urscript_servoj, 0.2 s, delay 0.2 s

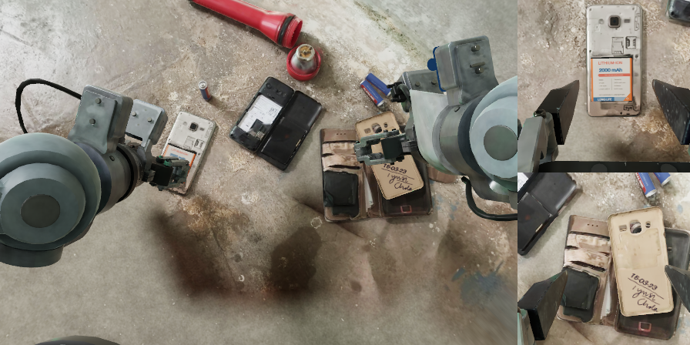R joints -3 53 -78 83 94 -31 18, 439 -117 95, 17 21 -96, 56 -82 -8, 84. L joints 47 -42 43 -103 -89 13 -54, 316 176 73, 36 -1 -93, 0 -100 1, 62. Camera 216 -16 706, 19 8 -98, 35 -94 -1
servoj([-0.0437, 0.9185, -1.3639, 1.4560, 1.6480, -0.5468, 0.3200]) # right
rq_move(44) # right
servoj([0.8120, -0.7334, 0.7581, -1.7969, -1.5562, 0.2187, -0.9429]) # left
rq_move(100) # left

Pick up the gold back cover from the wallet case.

servoj([0.0443, 0.9109, -1.4972, 1.4788, 1.6105, -0.5119, 0.3014]) # right
rq_move(43) # right
servoj([0.8099, -0.7335, 0.7567, -1.7973, -1.5559, 0.2199, -0.9457]) # left
rq_move(99) # left
